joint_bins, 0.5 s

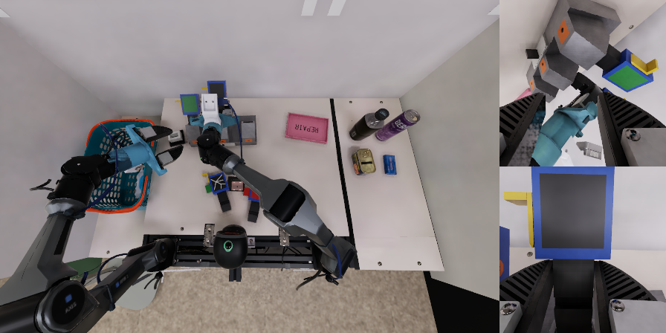R joints 51 136 -116 -66 48 87, 504 96 131, 88 4 -47, 4 -100 -2, 36. L joints 16 77 -48 -62 50 -62, 351 229 170, 62 -51 -60, 77 55 33, 48. Camera 111 -27 698, 28 1 -96, 1 -100 -1

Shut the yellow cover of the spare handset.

130 126 134 125 127 133 0 128 128 128 130 126 122 132
